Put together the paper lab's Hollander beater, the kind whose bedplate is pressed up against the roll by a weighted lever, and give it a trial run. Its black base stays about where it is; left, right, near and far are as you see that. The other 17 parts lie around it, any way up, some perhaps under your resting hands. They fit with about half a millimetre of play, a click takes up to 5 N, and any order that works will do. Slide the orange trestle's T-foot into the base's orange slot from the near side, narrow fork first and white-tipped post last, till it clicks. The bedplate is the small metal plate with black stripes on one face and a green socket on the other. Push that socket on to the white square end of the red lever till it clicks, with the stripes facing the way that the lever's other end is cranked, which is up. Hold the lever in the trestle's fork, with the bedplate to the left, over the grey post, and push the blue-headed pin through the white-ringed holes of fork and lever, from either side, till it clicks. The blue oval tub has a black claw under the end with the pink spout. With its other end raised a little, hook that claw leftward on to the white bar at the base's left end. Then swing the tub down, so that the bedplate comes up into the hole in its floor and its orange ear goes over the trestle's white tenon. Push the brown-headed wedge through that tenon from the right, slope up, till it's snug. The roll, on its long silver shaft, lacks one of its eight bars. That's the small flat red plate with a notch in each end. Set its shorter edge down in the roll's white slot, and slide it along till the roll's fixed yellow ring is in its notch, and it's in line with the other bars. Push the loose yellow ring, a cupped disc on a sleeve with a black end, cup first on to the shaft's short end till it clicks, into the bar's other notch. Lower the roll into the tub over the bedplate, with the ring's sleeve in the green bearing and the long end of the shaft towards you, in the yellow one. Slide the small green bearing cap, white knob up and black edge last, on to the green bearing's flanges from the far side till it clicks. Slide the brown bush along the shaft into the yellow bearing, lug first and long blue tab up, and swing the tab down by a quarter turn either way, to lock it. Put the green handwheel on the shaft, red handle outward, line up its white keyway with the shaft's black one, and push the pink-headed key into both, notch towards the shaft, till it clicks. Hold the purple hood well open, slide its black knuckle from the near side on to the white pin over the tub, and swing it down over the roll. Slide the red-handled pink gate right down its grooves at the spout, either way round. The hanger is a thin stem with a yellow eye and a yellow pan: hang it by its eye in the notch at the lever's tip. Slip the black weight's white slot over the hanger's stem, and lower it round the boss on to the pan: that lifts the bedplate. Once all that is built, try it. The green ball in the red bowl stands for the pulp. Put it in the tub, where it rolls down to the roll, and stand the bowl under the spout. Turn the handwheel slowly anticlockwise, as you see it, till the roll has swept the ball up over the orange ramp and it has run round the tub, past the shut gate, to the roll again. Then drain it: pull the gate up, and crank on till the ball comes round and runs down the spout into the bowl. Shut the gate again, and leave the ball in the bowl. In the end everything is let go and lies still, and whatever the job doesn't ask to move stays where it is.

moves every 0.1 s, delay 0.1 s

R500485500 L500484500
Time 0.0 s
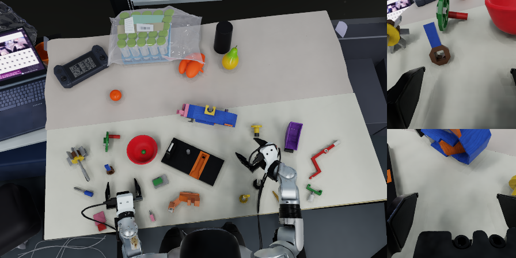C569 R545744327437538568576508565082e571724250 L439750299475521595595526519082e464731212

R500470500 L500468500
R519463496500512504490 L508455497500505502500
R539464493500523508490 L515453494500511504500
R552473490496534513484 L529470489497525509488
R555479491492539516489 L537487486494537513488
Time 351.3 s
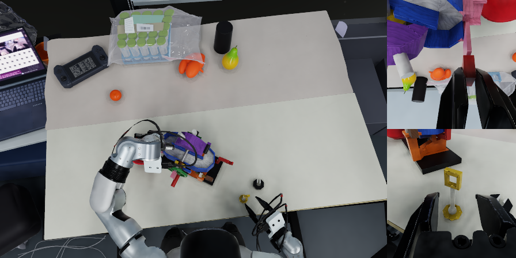C569 R546741280444527578581501558037e577709204 L474713325502588548400499507009e447682273

L499498501
hold
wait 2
L500503500
L500506500
L500507500501499499492
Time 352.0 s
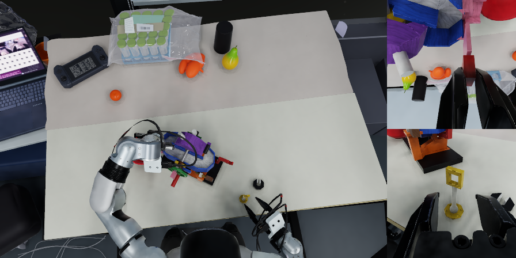C569 R546741280444527578581501558037e577708204 L474713325502587549400499507009e447682273

L500505500
hold
hold
hold
hold
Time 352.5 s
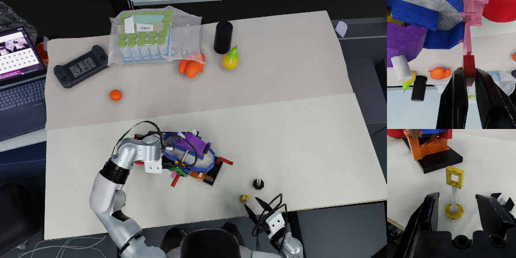C569 R546741280444527578581501558037e577708204 L474714325502587550400499506010e447683273

hold
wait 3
L500501500
L500503500
L500503500
L500503500
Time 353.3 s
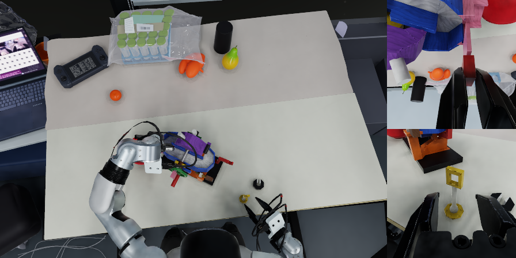C569 R546741280444527578581501558037e577708204 L474715325502587550400499506010e447684273

L500502500
L500503500
L500505500
L500506500
L500508500
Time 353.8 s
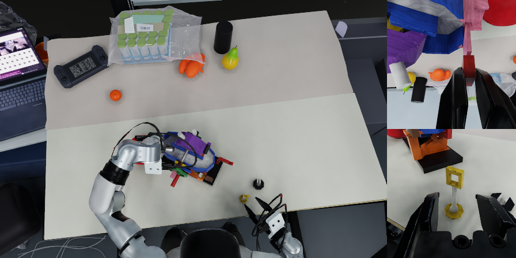C569 R546741280444527578581501558037e577708204 L474717325503587550400499507010e446685272

L500508501
L500509501
L501507500
L501507500
L501507500
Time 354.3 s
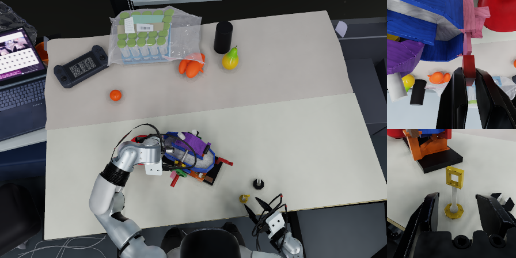C569 R546741280444527578581501558037e577708204 L474720325503587549400500506010e446687272

L501507500
L501507500
L501507500
L501507500
L501507500
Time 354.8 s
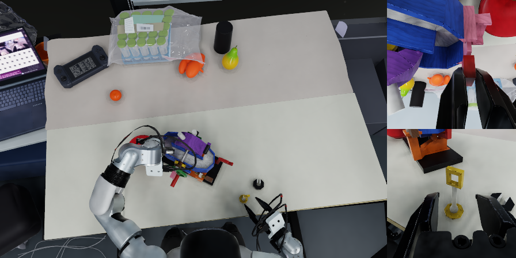C569 R546741280444527578581501558037e577708204 L474723325503587550400500506010e445688272

L501505500
L501503500
L501502500
L501502500
L501502500
L501502500
L501502500
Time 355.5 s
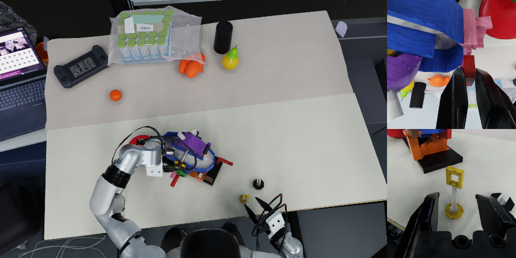C569 R546741280444527578581501558037e577709204 L474724325503587550400500506010e445689272

hold
R495505506501500499489 L500501500500500500514
R491508510501500499489 L500500500
R491509510500500499493 L500500499500500500496
R493510508499500499495 L501498499500501500504
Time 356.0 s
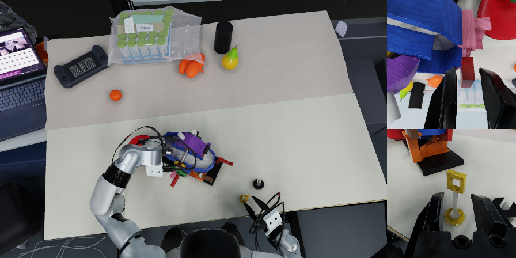C569 R543742282443526578581501559027e576711206 L474724325502587550400499506015e445689272

R494509508 L501498499500501500510
R495509508 L501498500500501500508
R495507506
R496506506 L501498500
R496505506
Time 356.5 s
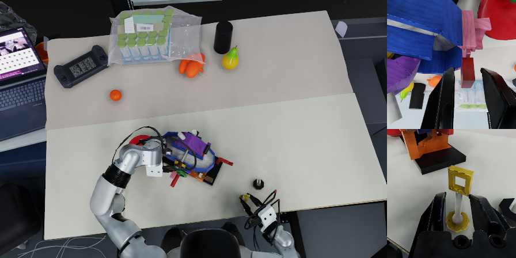C569 R541745285443527578581501558023e576715208 L474724325502587550400499506024e445689272

R496505506
R497505505500500499495
R498504504500500499495
R498502503501500499480
R499501502501500499482
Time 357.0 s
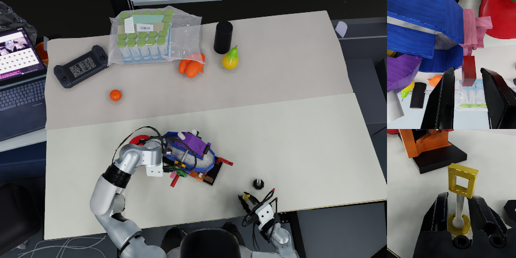C569 R540747286444527578581501558006e575716210 L474724325503587550400499507024e445689272

R499500502501500500494
R499500502501500500495
R499500502501500500495
R499500501500499499495
hold
